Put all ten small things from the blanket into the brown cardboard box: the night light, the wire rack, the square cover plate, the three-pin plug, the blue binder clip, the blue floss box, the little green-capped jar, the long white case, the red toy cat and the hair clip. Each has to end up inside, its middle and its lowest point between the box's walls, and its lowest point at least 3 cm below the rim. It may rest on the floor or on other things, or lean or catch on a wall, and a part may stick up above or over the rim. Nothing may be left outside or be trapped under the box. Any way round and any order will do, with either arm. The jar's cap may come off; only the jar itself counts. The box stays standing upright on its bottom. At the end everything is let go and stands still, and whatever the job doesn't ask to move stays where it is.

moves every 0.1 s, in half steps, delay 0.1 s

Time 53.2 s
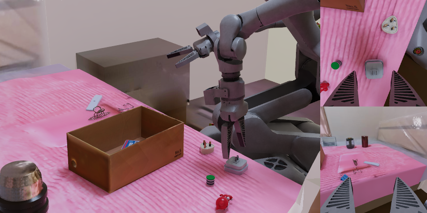C522 R516668785410536475472497596119e676617810 L565694617509599492559501581095e615552623

L509536499500496500500
L506528500
L510522501502496499500
L504512501
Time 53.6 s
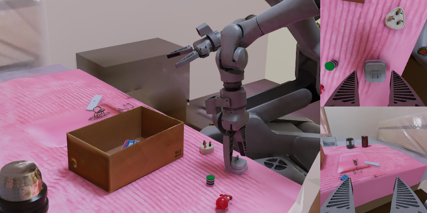C522 R516668785410536475472497596119e676617810 L567700616509599492558501582092e614556622

L501510502
L499510504
L499512504
L501512504
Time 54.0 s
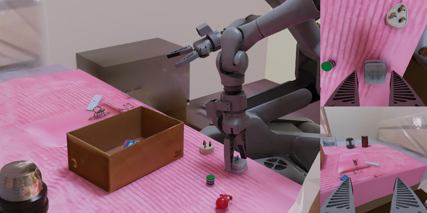C522 R516668785410536475472497596119e676617810 L567703615509599492557501582092e613557621

L501510504
L501510504
L499506504
L499502504
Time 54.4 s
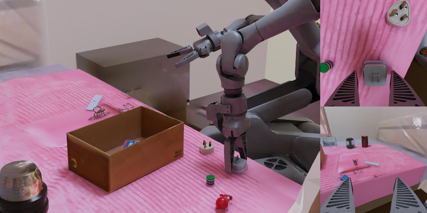C522 R516668785410536475472497596119e676617810 L567705615510599492557501582092e613558621

L499498504
L499498504
L499498504
L499498504
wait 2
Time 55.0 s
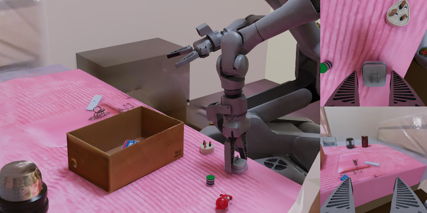C522 R516668785410536475472497596119e676617810 L567705616510599493557500582092e613558621

hold
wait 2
L500500500500500500460
L500500500500500500460
L500500500500500500460
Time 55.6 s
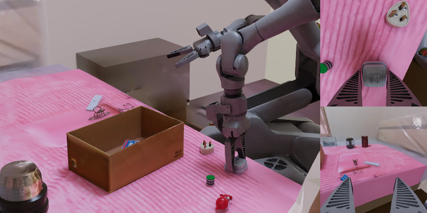C522 R516668785410536475472497596119e676617810 L567705616510599493557500582070e613558621

L500500500500500500460
L500500500500500500460
L500500500500500500460
L498478499
